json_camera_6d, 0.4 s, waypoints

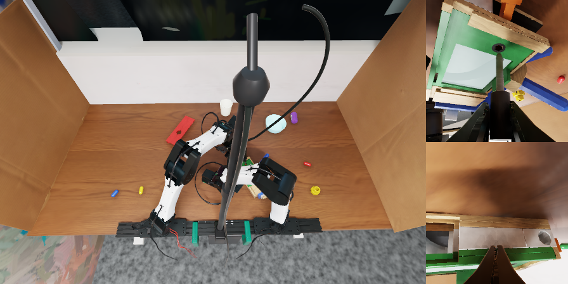R 129 173 1024, 46 -3 89, -73 -59 35, 0. L 151 81 1006, 59 60 55, 52 -79 31, 13. Camera 995, 1 -55 -84
{"right": {"position": [0.129, 0.173, 1.024], "rotation": [-0.512, 0.806, 0.296, -0.726, -0.590, 0.353], "gripper": 0.000}, "left": {"position": [0.151, 0.081, 1.006], "rotation": [-0.620, -0.105, 0.777, 0.522, -0.795, 0.310], "gripper": 0.013}}

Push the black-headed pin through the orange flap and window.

{"right": {"position": [0.132, 0.171, 1.023], "rotation": [-0.519, 0.805, 0.287, -0.729, -0.592, 0.344], "gripper": 0.000}, "left": {"position": [0.152, 0.083, 1.006], "rotation": [-0.618, -0.101, 0.780, 0.523, -0.794, 0.311], "gripper": 0.000}}
